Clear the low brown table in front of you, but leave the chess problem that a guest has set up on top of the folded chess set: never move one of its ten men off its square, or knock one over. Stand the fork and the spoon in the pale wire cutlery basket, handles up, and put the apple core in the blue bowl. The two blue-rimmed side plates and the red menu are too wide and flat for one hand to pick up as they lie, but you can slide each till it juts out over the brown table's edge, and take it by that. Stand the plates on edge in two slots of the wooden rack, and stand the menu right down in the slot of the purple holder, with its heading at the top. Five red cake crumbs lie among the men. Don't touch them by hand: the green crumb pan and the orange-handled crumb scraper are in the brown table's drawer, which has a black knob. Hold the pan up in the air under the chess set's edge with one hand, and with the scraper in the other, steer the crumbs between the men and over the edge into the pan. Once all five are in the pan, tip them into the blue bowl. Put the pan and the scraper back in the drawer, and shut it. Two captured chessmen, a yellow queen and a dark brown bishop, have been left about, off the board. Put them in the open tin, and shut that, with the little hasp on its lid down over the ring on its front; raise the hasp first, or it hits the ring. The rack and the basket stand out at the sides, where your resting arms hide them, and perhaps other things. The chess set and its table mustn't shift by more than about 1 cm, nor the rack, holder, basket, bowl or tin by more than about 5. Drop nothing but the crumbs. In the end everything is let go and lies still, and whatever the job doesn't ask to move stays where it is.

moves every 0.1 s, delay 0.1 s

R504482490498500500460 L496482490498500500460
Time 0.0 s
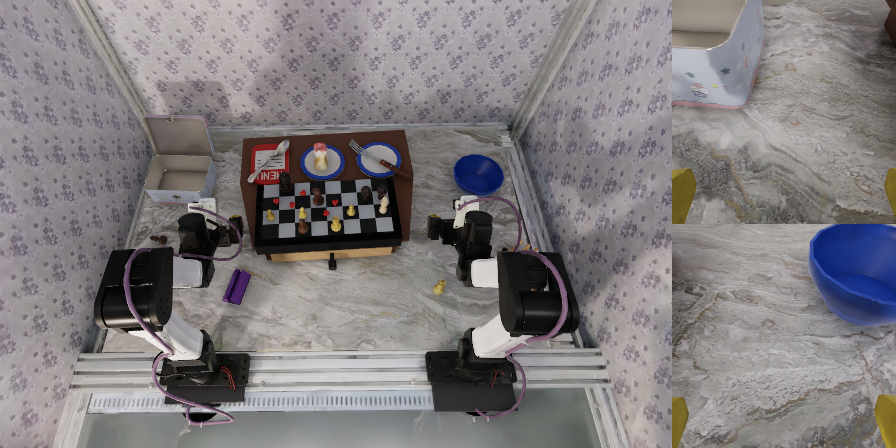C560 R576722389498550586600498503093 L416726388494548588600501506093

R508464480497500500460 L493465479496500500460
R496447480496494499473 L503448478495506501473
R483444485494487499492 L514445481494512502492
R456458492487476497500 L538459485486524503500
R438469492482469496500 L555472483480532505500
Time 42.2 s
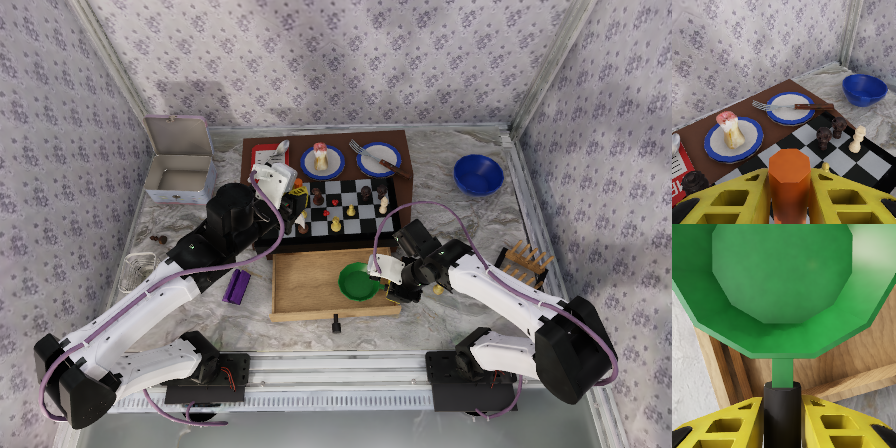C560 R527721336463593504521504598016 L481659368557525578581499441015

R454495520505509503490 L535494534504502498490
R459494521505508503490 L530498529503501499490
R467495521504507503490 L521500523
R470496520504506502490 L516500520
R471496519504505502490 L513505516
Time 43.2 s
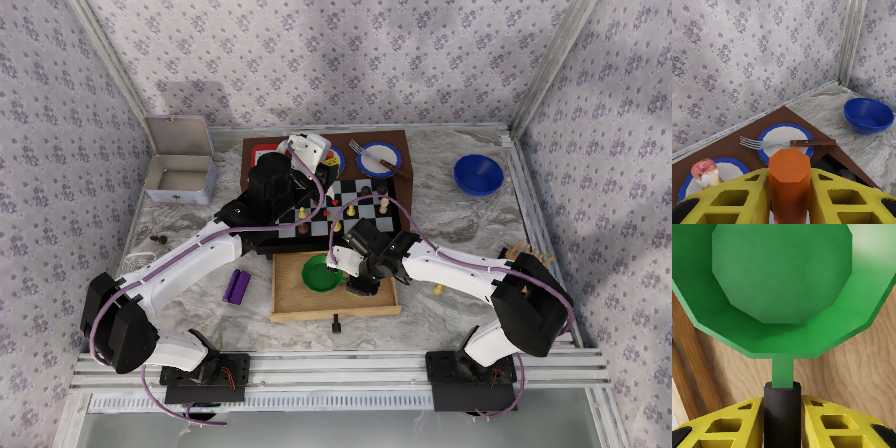C560 R506721341463593507526504596016 L495660384559520578580499440015

R493498509503502501490 L502540502498500503490
R493498509503502501490 L501529502498500502490
R494498508503502501490 L501518502
R496498506 L500516501
R498499503 L500519501
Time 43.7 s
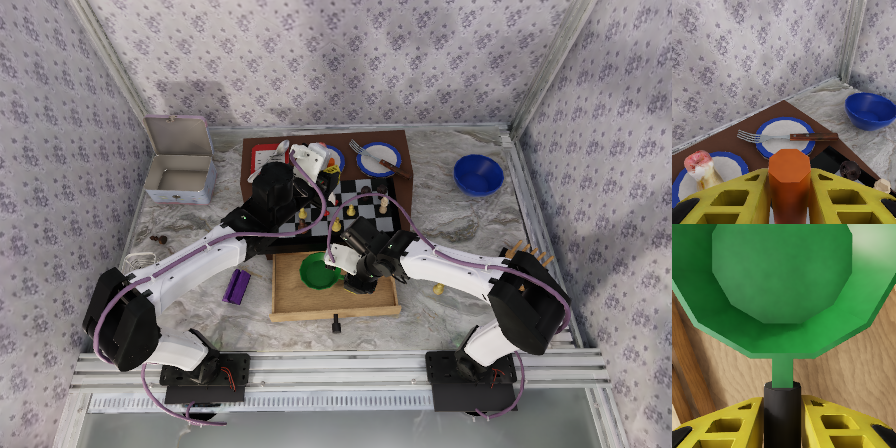C560 R505721343462592508528503596016 L496665385559520578580499440015

L500521500498500503490
L500519500497500503490
L501513500498500502490
L501505500
L500502500
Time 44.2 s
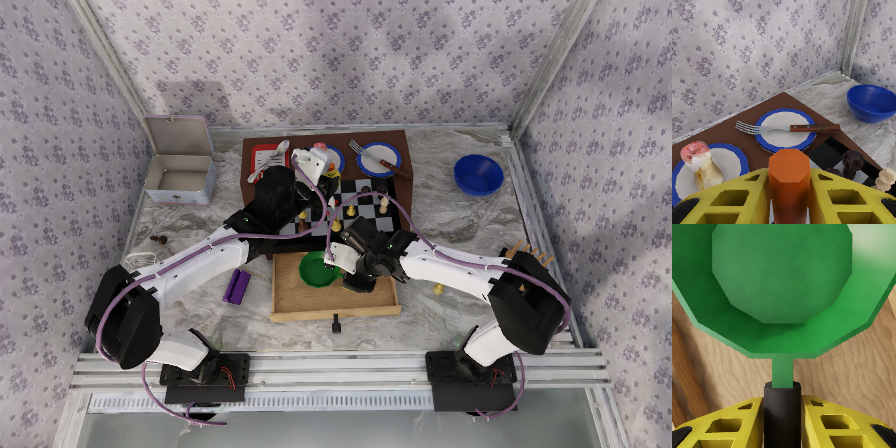C560 R504721344462592510529501596016 L496670385559522578580500440015

hold
hold
L500504500
L500507500
L500507500
L502507500
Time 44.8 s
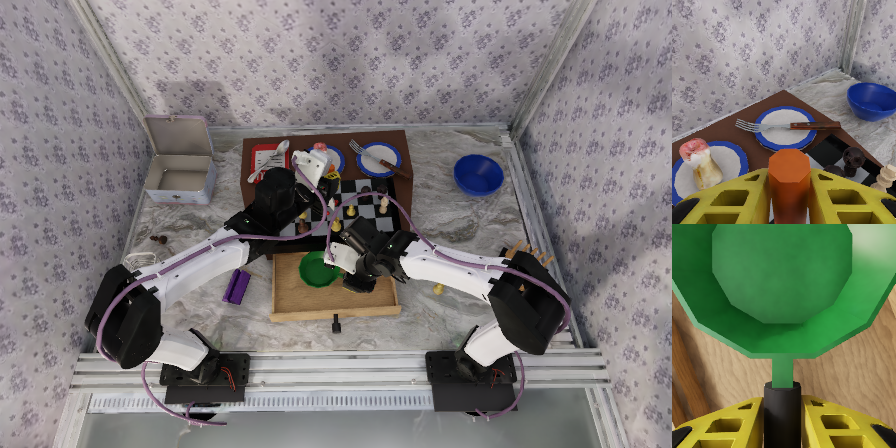C560 R504721344462592510529501596016 L495671385559523578580500440015

L503505499
L503504498
L502503499
L500502500
L500502500
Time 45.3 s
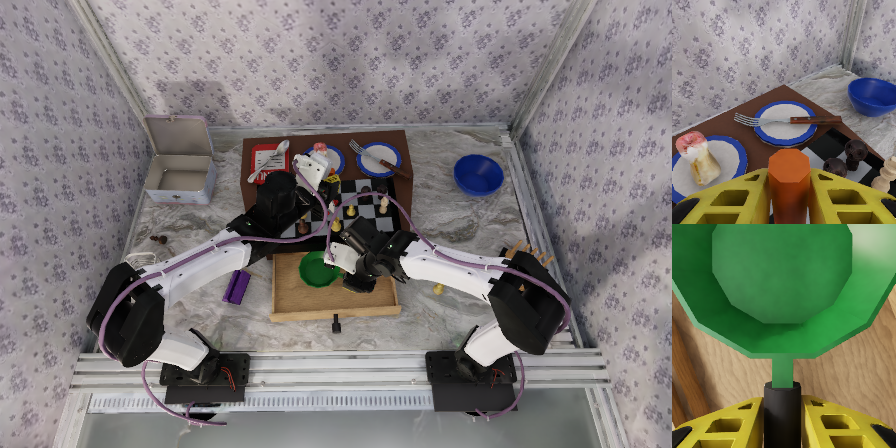C560 R504721344462592510529501596016 L496674385559523578580500440015

L500503500
L501503500
L501503500
L501503500
L500502500
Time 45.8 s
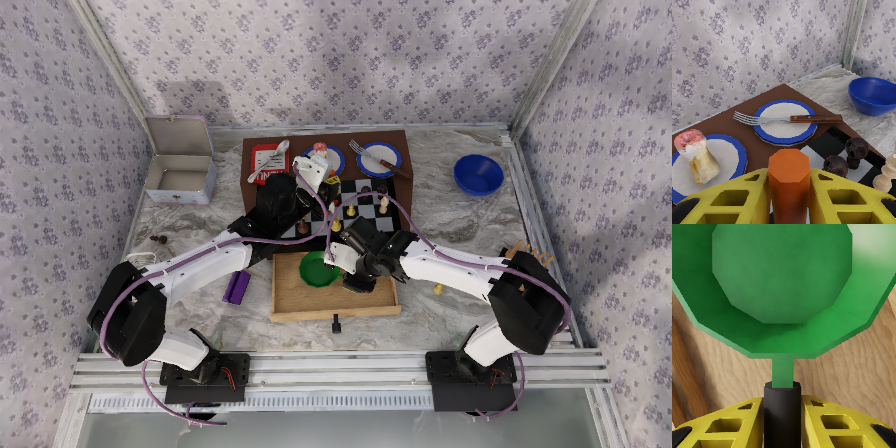C560 R504721344462592510529501596016 L495675385559522578580500440015

L500503500
L500504500
L500505500
L500506500
L500506500
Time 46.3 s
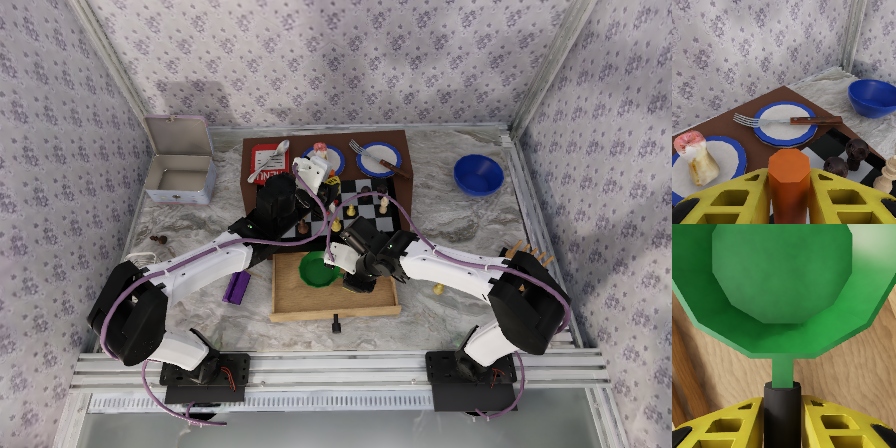C560 R504721344462592510529501596016 L496675385559521578580500440015

L500506500
L500506500
L500506500
L500506500
L500506500
L500500500500500500490
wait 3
L500498500
L500496500
L498495497499500501490
L495495495498499502490
L493494493498495502490
L490494492498492501490
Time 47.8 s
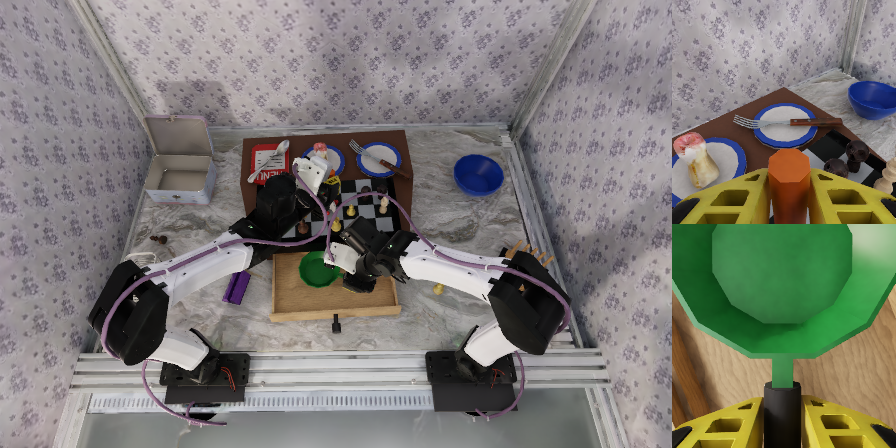C560 R504721344462592510529501596016 L496675385559520578580500440015

L487494491498488501490
L485494491498485500490
L484494491499483499490
L483494492499482499490
L481494493499482499490
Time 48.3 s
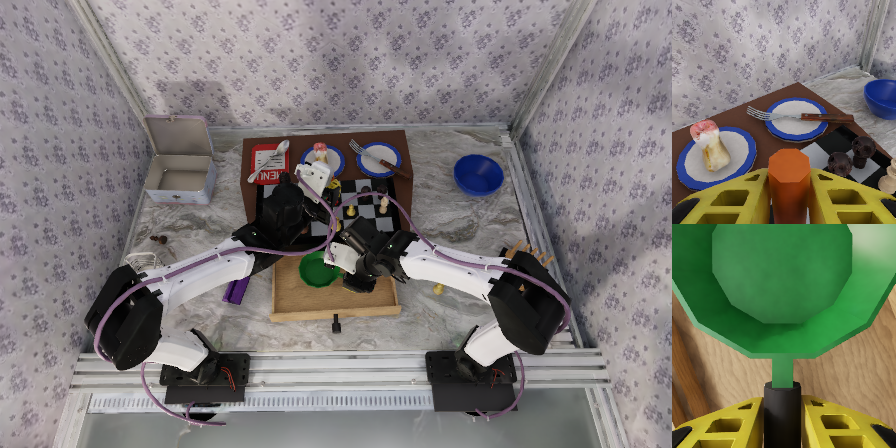C560 R504721344462592510529501596016 L495676382549522585587501450015

L480494493499482499490
L480494492498481499490
L481494491499481498490
L481494490499482498490
L481494489499482499490
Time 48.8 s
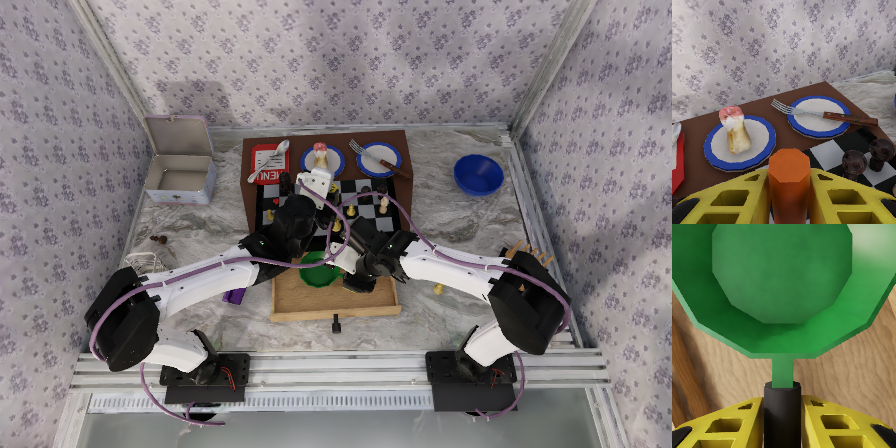C560 R504721344462592510529501596016 L493676379533521592594501466015

L482494488498484499490
L483494486498486500490
L485494485498490500490
L486494484498493500490
L487494483498495500490
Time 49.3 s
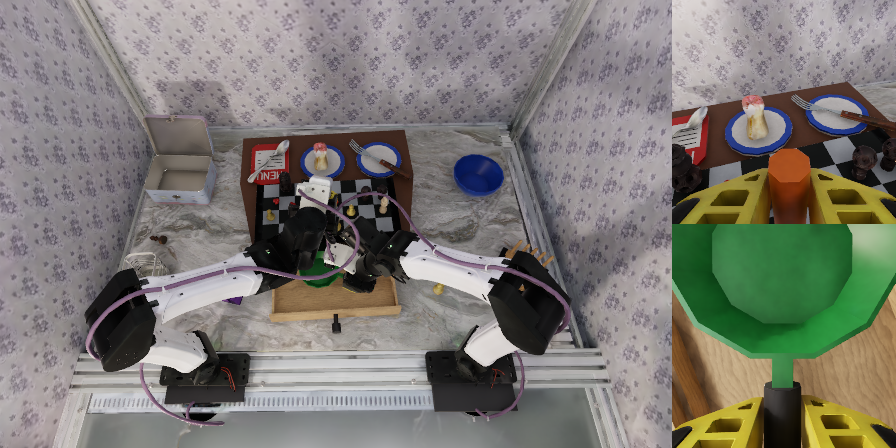C560 R504721344462592510529501596016 L491676374520521596598500479015

L487494483499496500490
L487494482499496500490
L487494483500496500490
L487494483500496499490
L487494483500496499490
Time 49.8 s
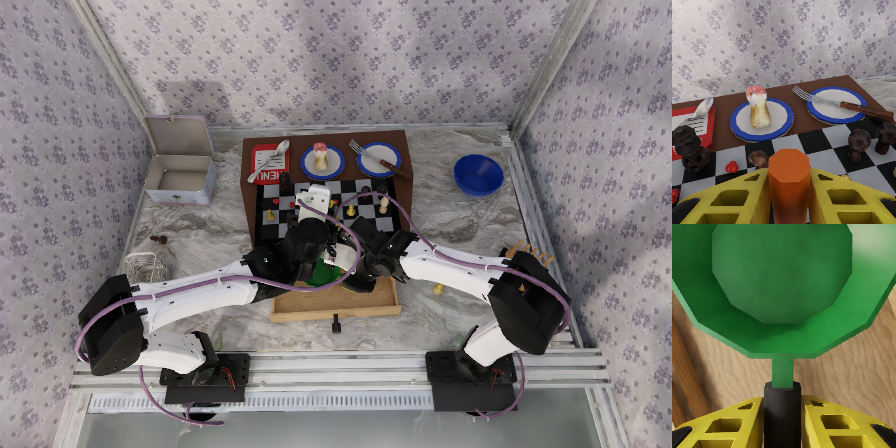C560 R504721344462592510529501596016 L490676369519522596598501481015

L487494483499496499490
L487494483499496499490
L486494484500496499490
L487494483500497499490
L487494485500497500490
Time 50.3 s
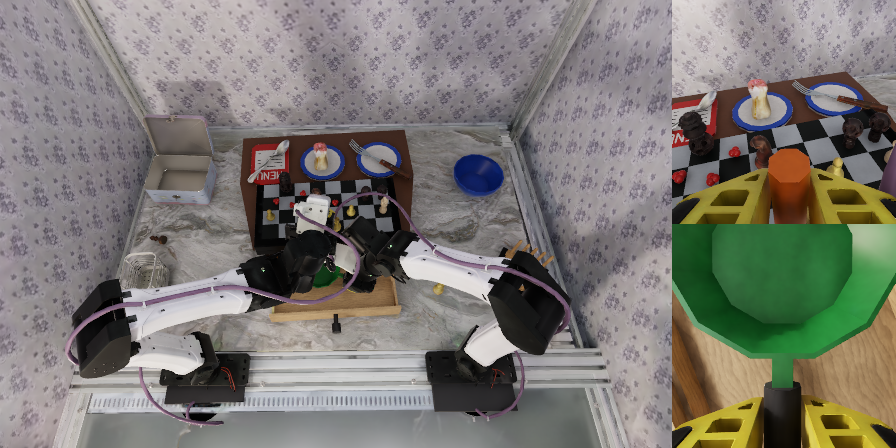C560 R504721344462592510529501596016 L490675363518522596598500481015

L489494487500497500490
L489494492500497500490
L489495495500497499490
L488494497500497499490
L489494497500497499490
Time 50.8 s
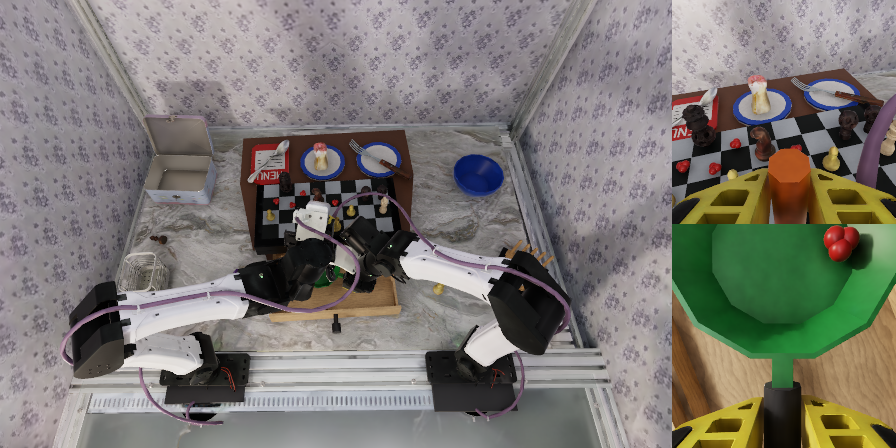C560 R504721344462592510529501596016 L489676359518523596598501481015

L489492497500497499490
L489493497500497499490
L492493498
L495495499
L499498500
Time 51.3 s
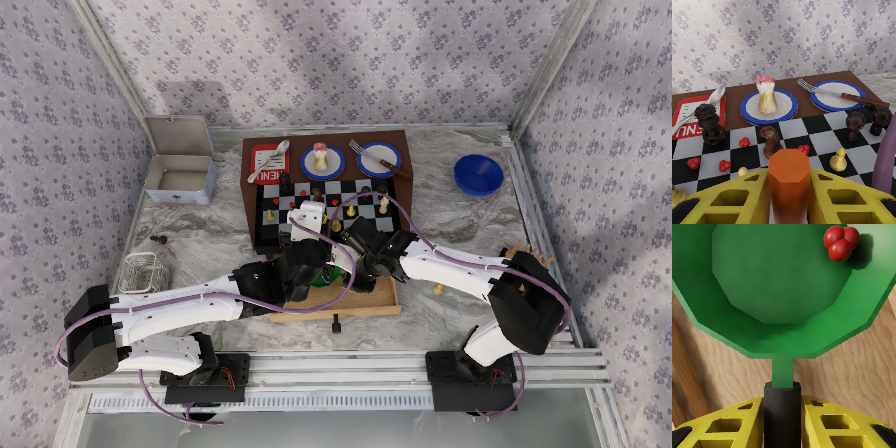C560 R504721344462592510529501596016 L487674359516522596599500483015

hold
L501497500
L502496500
L502496500
L501496501
L501496501
L501496501
L501496501
L501497501
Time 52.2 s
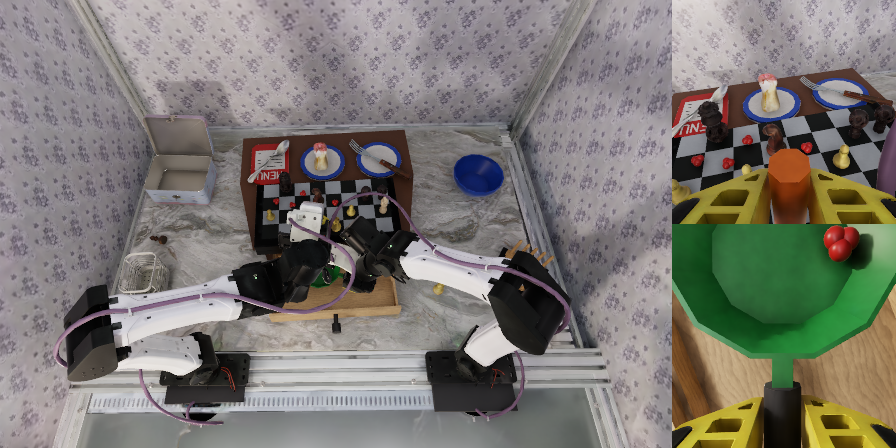C560 R504721344462592510529501596016 L486674359516523596599501484015

L501498501
hold
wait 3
L501483504500501500490
L501466508500502501490
L508459520500509501490
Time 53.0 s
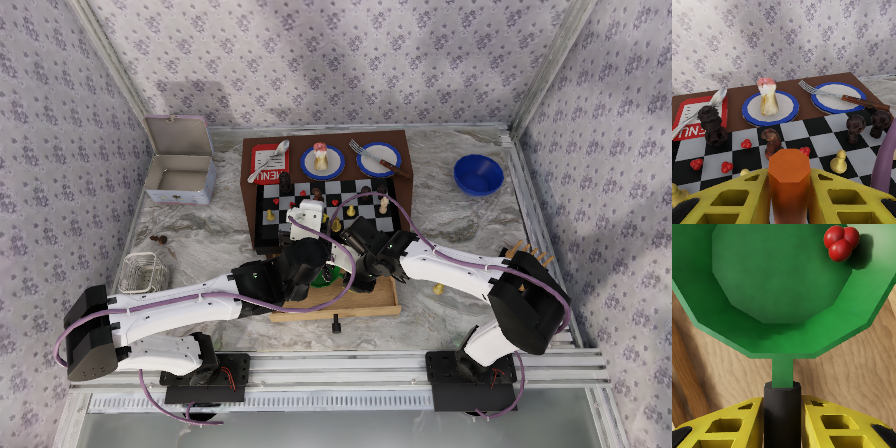C560 R504721344462592510529501596016 L487671359516522596599499484015

L512467530500514503490
L519484539499521506490
L529494541499526507490
L540501543499531506490
L545502543500534503490
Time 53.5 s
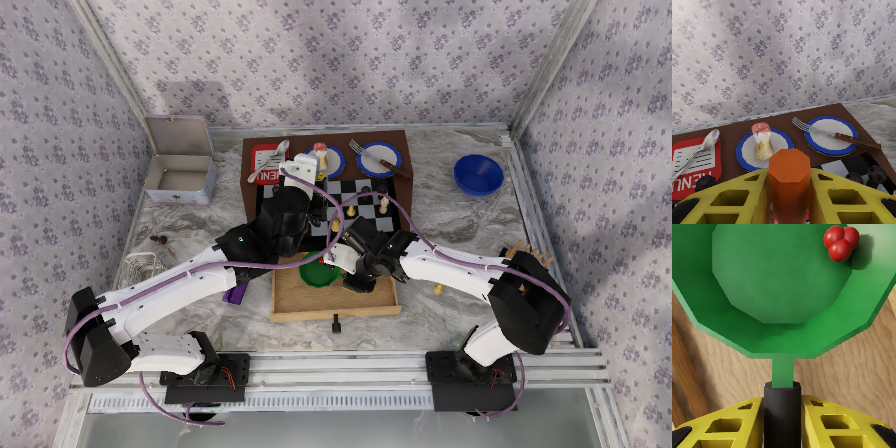C560 R504721344462592510529501596016 L488657375526521594596498474015

L544500537502531501490
L539498532503526499490
L533497522504520498490
L527497518504514497490
L520503513504509497490
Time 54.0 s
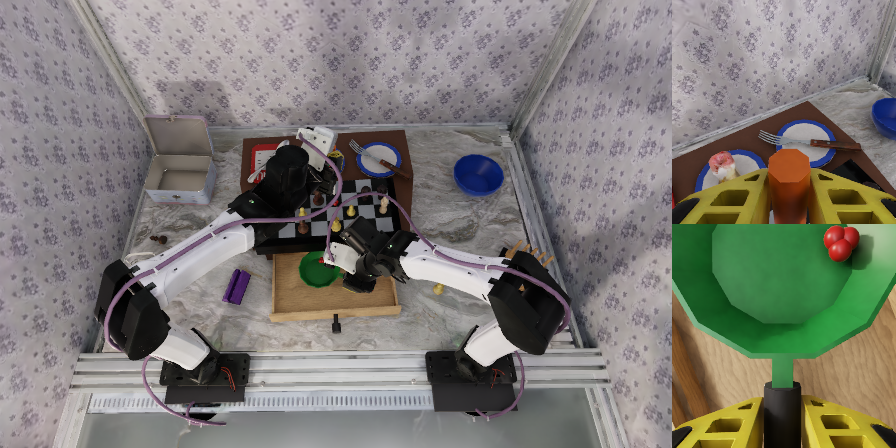C560 R504721344462592510529501596016 L497660390547526584587500451015

L515508510504507497490
L511516507504505497490
L508523505504504498490
L507533503502504499490
L507537503501504500490
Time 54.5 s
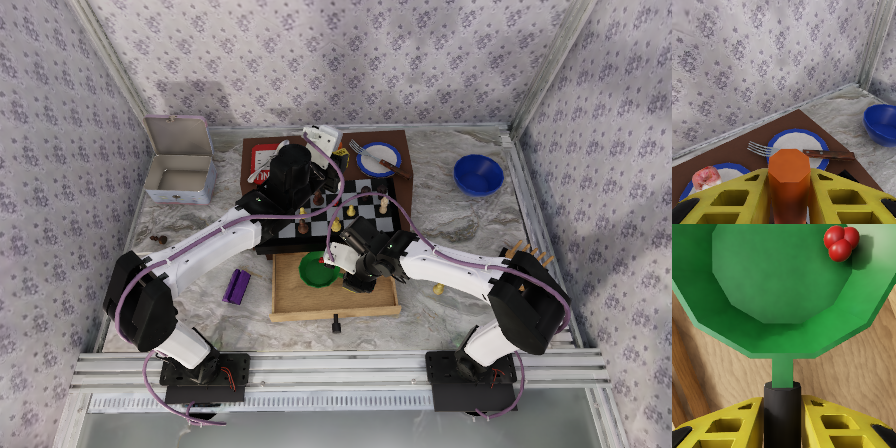C560 R504721344462592510529501596016 L500663393551522583585499448015

L506534502501504500490
L505530502502503500490
L504521501502503500490
L504515501502503500490
L504511501502503500490
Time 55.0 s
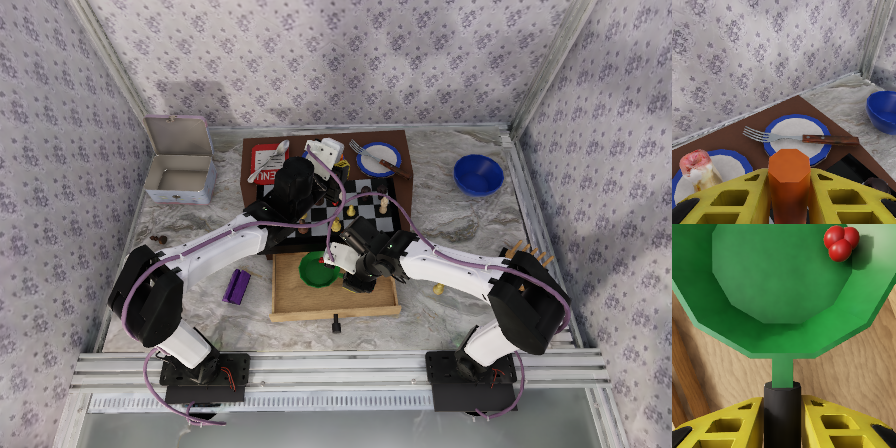C560 R504721344462592510529501596016 L500672393551523583585499447015

L504511501501503500490
L503513501
L503513501
L502508500
L502502500
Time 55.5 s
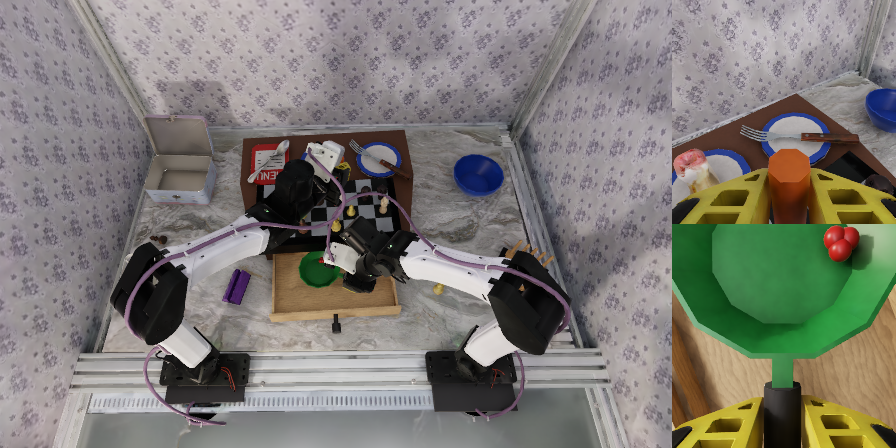C560 R504721344462592510529501596016 L501675393553523582584500446015

L501498500
hold
hold
hold
hold
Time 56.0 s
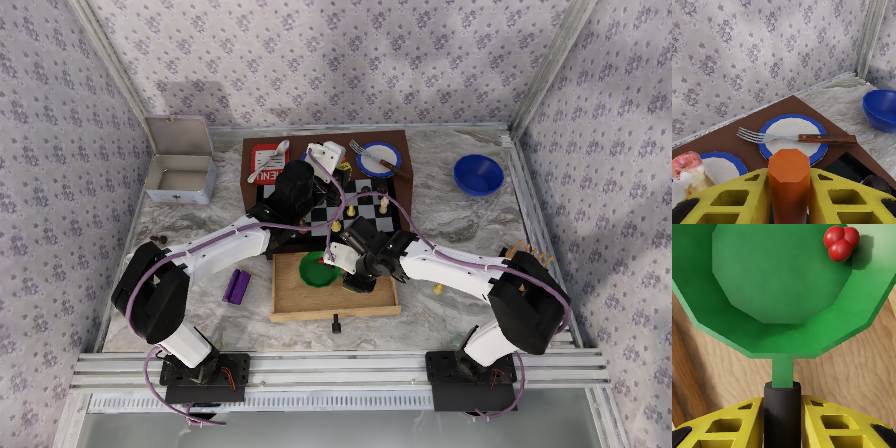C560 R504721344462592510529501596016 L501674393554522581583500445015

L498500496
L497500492
L495499488
L493494485500501500490
L490494483
L489494482
L490494481500502500490
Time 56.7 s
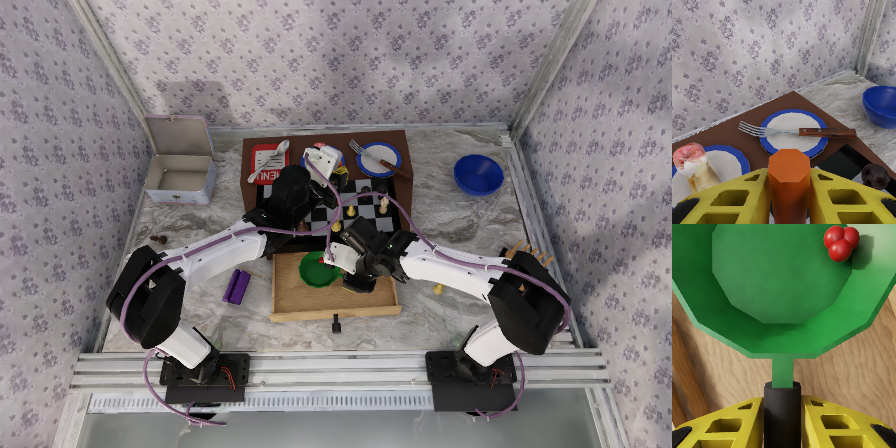C560 R504721344462592510529501596016 L499675391554522581583500445015

L490494482
L489494482500499500490
L490494483500497500490
L488494485499492500490
L487494486499489500490
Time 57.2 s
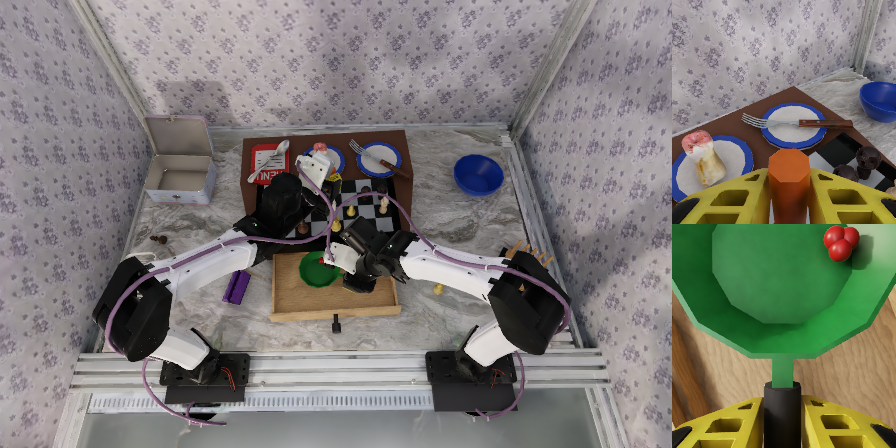C560 R504721344462592510529501596016 L496675386554522581583500445015

L486495487499486500490
L483497488498484500490
L482498489498482500490
L482498489498481500490
L481498488498481500490
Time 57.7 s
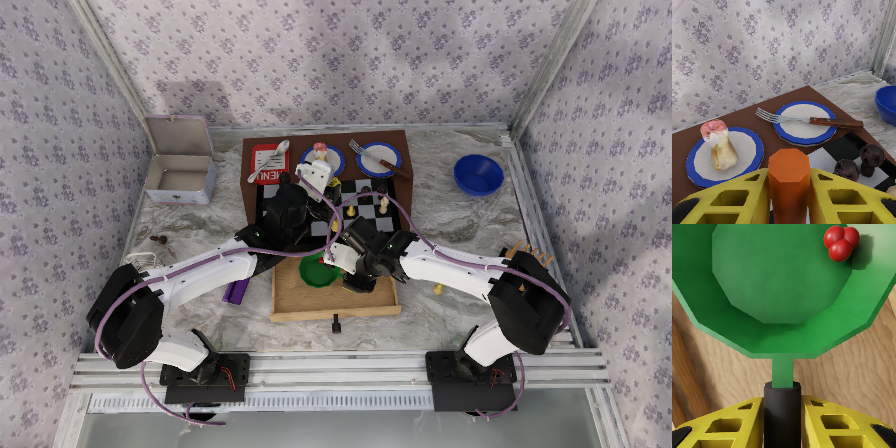C560 R504721344462592510529501596016 L495675382543521588590501456015

L480498488498480499490
L479498488498481499490
L480498487498482500490
L481498486498486500490
L482497484498489500490
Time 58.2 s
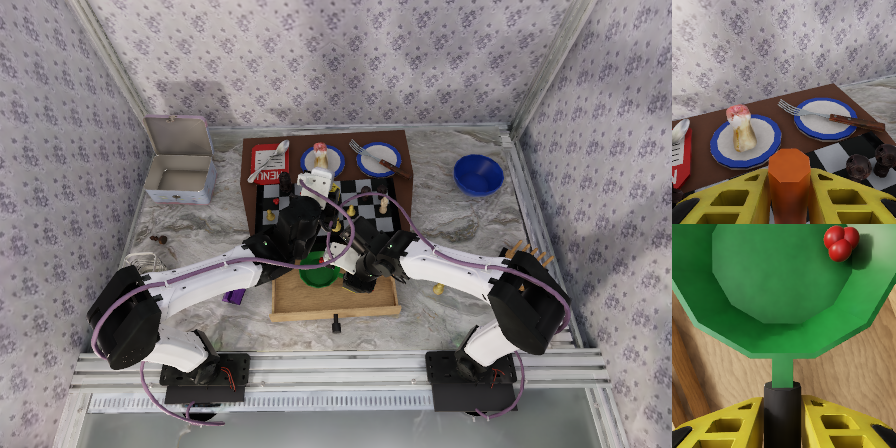C560 R504721344462592510529501596016 L493675379528521594596500471015

L483495482499491500490
L484497481499493500490
L485499481499494501490
L485500481498494501490
L486500481498494501490
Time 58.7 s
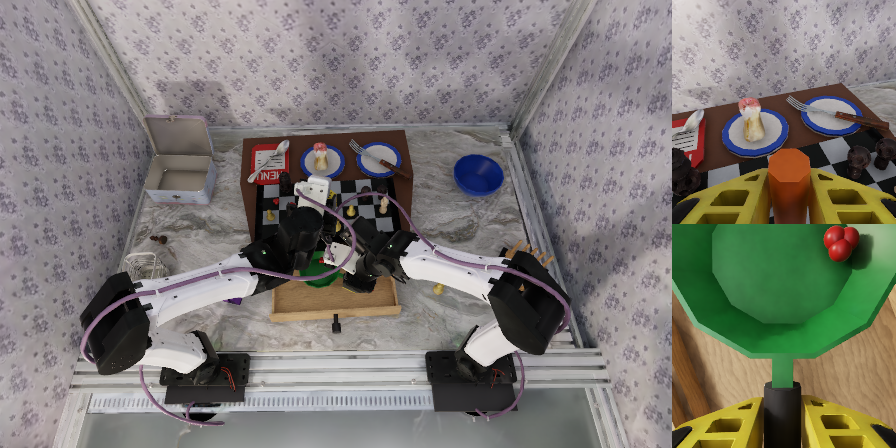C560 R504721344462592510529501596016 L491674374523521595597499476015

L486500481498494501490
L486501481498495501490
L486501481498496502490
L487501481498497502490
L487501481499498502490
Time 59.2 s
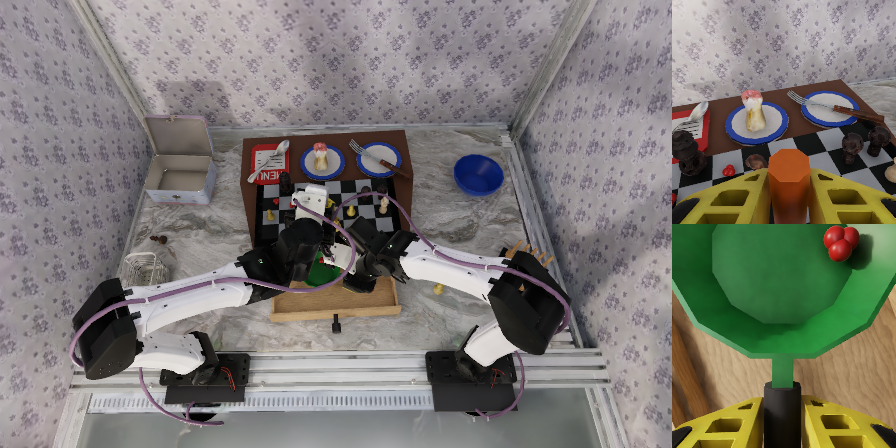C560 R504721344462592510529501596016 L490674368522521595597498477015

L487502481
L487502481499499502490
L487501482
L487502482498499502490
L488502484498498503490
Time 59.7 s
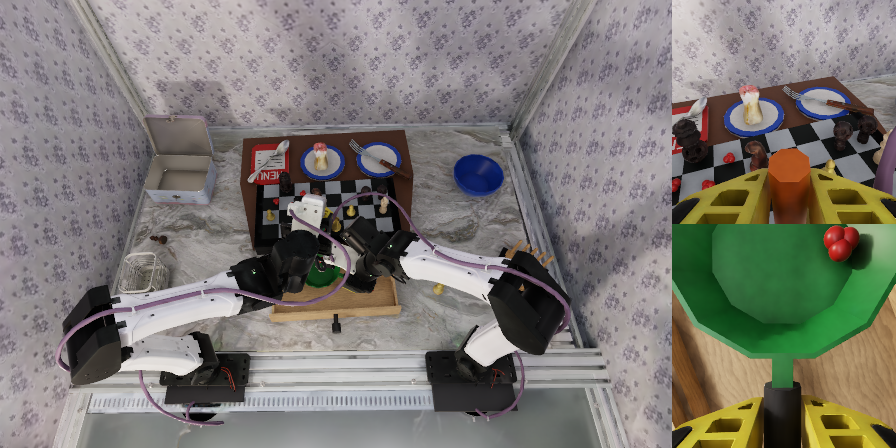C560 R504721344462592510529501596016 L489674362525520595597498475015

L489502485498498503490
L490503489499497503490
L489503492499496503490
L489503495499496503490
L489502496499496502490
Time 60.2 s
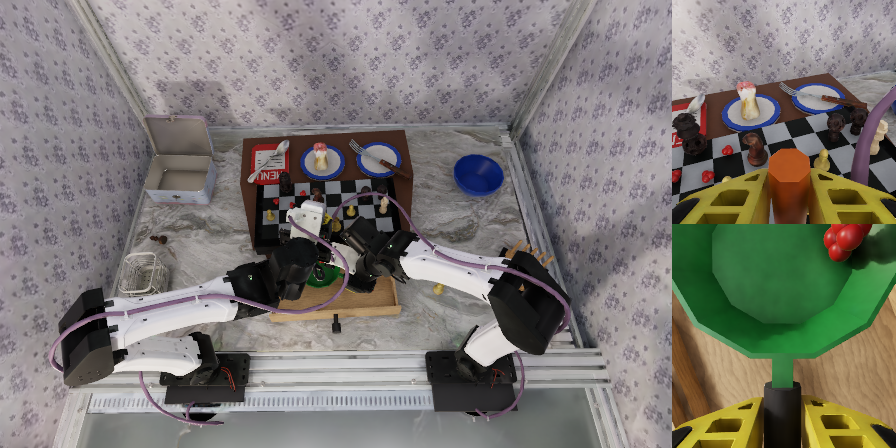C560 R504721344462592510529501596016 L489673359526521594596498474015

L489502496499497502490
L490502496499497502490
L491501496499497502490
L494502497
L496502499
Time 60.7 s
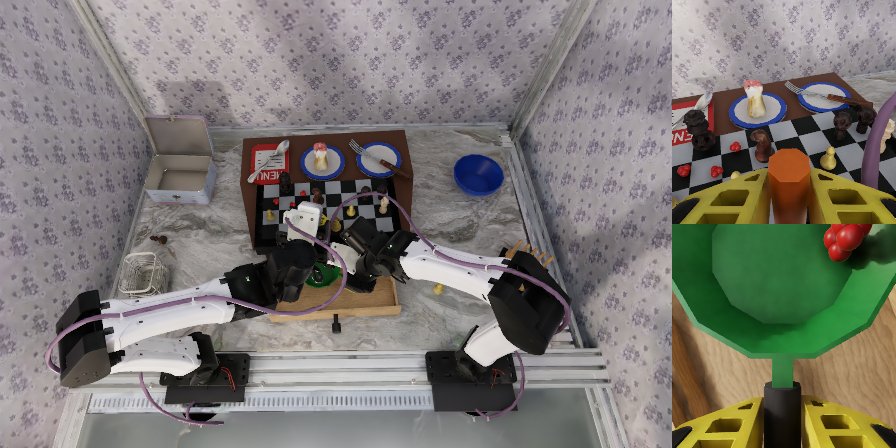C560 R504721344462592510529501596016 L487673358524521595597499476015

L498501500
hold
hold
L501498500
L501498500
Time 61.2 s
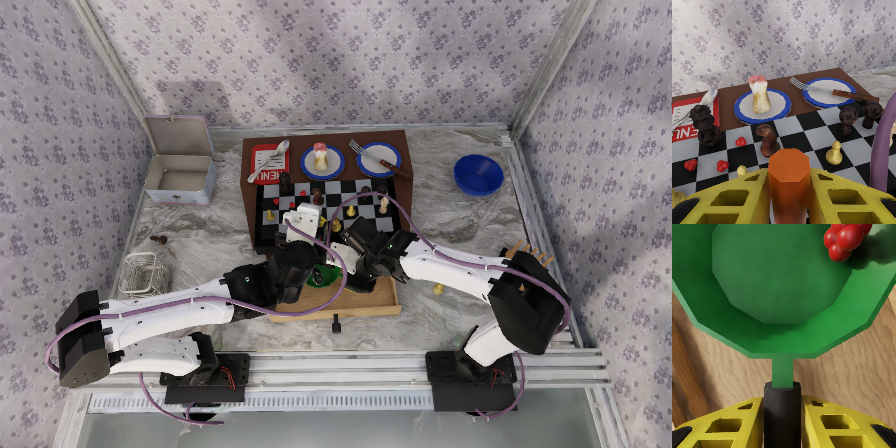C560 R504721344462592510529501596016 L486674357522522595597500477015

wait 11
L499481502
L498464504499500501490
L497450511500501500490
L496447517500503500490
L490463529499505503490
L489475537498507506490
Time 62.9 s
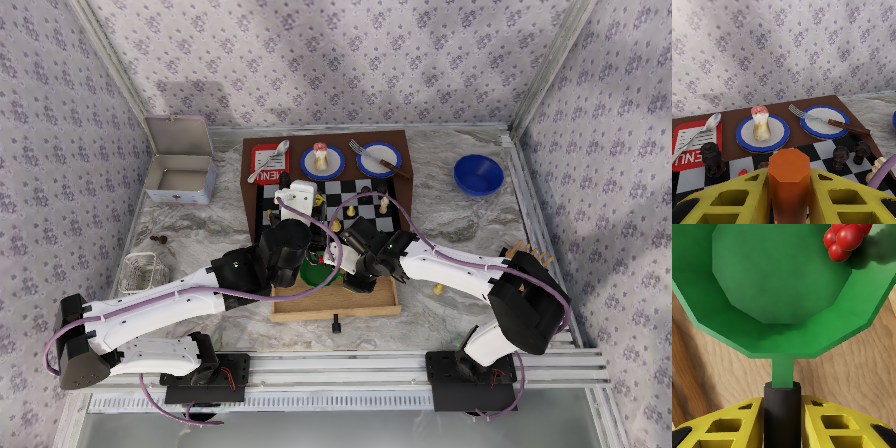C560 R504721344462592510529501596016 L485657361522519596597495478015

L489487542498510506490
L492494544498512506490
L494503545498514506490
L496504545499514505490
R489500497 L500503538500513503490
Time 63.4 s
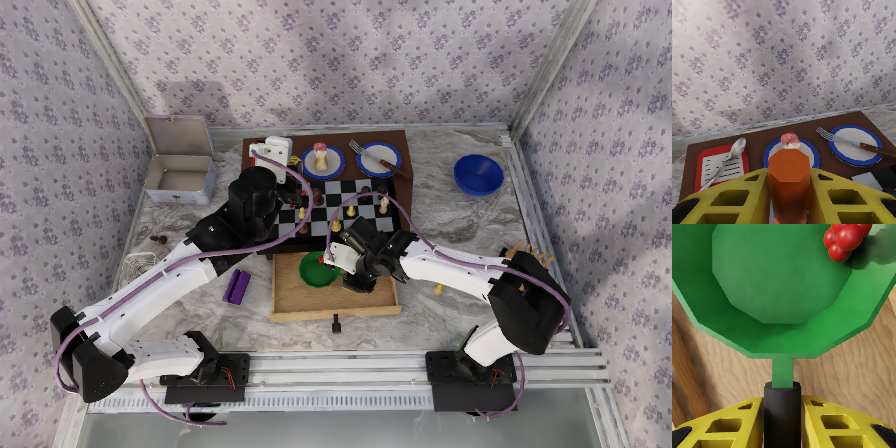C560 R504721344462592510529501596016 L473652380522522595597499478015

R477500493 L504498531502512500490
R468499493 L508495524504511499490
R462493498501502503490 L507493521505508498490
R459487508502503505490 L508499516505507498490
R460486512503504505490 L508506513505505498490
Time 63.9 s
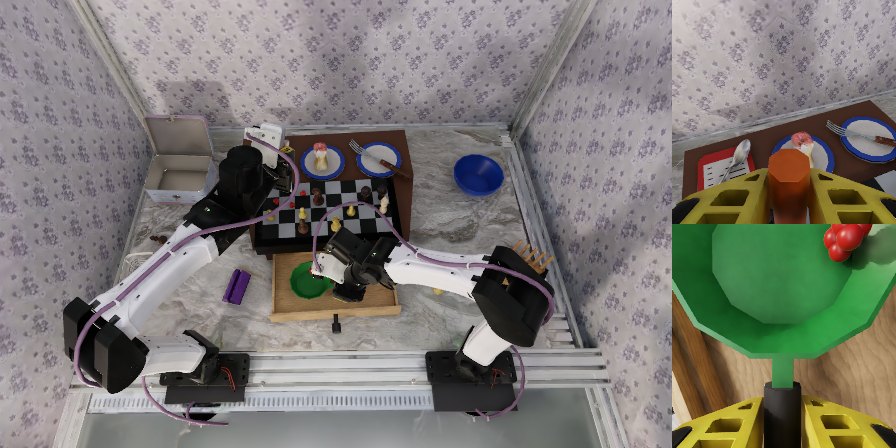C560 R497724338465594506525503597016 L470657389528526593596500471015

R460488514503503505490 L507515509505504498490
R461489514502503504490 L506527508503504499490
R471489512502502504490 L505532507502503500490
R480489510502502504490 L505529507503503499490
R490490507502502503490 L505525507504503499490
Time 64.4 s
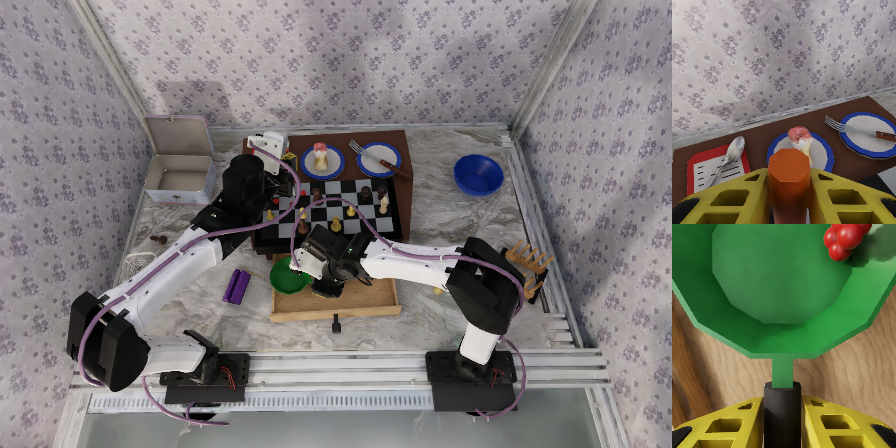C560 R486723341464593507527503596016 L471664390529525592595500470015

R491491506502502503490 L505524507504503499490
R491490506502502503490 L505521507503503499490
R491490506502502503490 L505519506503503499490
R491491505502501503490 L504513506503503499490
R494494504 L504508505503502499490
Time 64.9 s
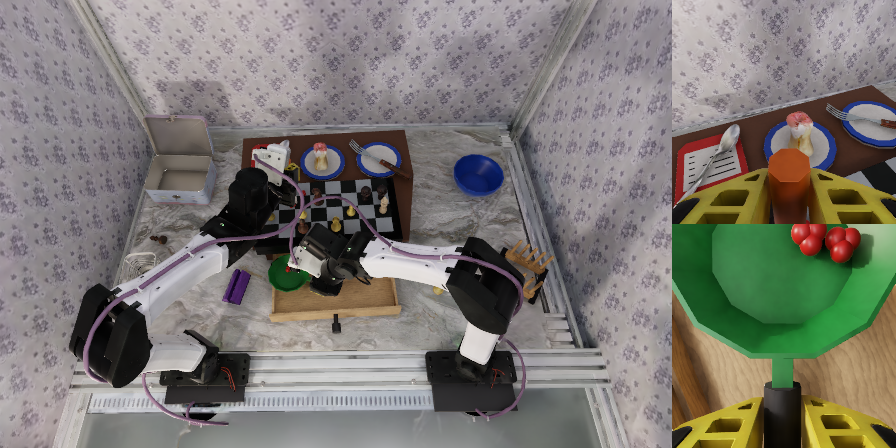C560 R485722342463592509528502596016 L471673391530524592595499469015

R497498502 L504504505502502500490
L503504505502502500490
L502505500
L502504496
L500504492501501501490
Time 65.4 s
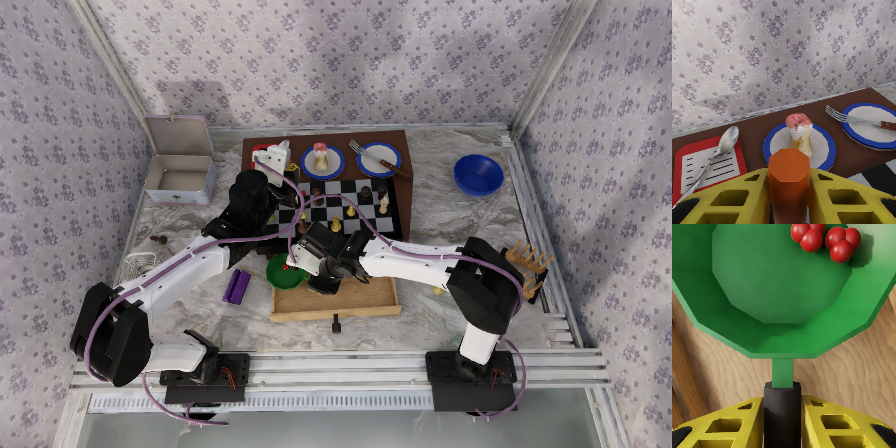C560 R484721343462592509528502596016 L471673391530523593595499469015

L497501489501499500490
L494496486502497500490
L493494484502496499490
L492497484501495499490
L491502484500494500490
